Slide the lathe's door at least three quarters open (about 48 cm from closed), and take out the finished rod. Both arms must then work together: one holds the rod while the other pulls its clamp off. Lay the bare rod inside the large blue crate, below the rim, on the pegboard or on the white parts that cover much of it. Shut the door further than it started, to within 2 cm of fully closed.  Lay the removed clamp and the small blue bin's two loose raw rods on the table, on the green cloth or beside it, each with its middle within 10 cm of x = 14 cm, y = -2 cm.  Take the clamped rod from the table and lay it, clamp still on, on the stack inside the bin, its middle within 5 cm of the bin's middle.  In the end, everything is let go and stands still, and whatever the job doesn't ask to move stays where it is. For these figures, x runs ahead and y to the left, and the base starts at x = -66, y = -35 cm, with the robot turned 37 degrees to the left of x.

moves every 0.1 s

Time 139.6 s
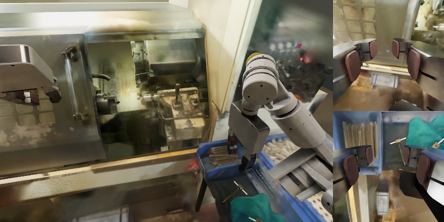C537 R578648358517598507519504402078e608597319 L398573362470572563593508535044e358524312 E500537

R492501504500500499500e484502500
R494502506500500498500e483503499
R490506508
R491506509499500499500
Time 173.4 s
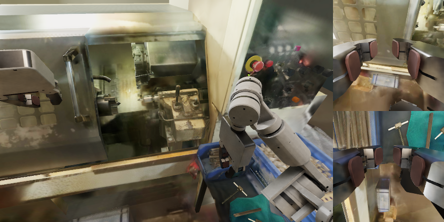C537 R572662355513599507517504402030e607609313 L400575362470572563593508536044e361525311 E500537

R497496507
R497498508502500500500
R495499512
R495499512502500501500
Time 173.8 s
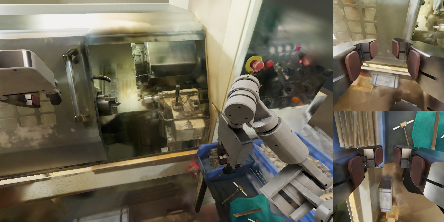C537 R570662359512599509517507402030e606608314 L400575362470572563593508536044e361525311 E500537

R495499512503500501500
R495500513e493501499
R495500513502500500500e492501499
R493499511503501501500
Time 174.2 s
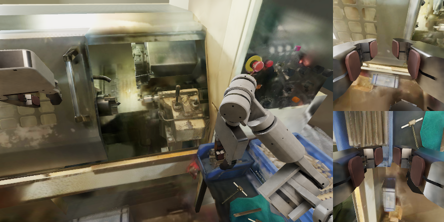C537 R568661365511598513517511402030e604608314 L400575362470572563593508536044e361525311 E500537

R497499507
R497500508501500500506
R495500512502500500506
R495500513503500501500
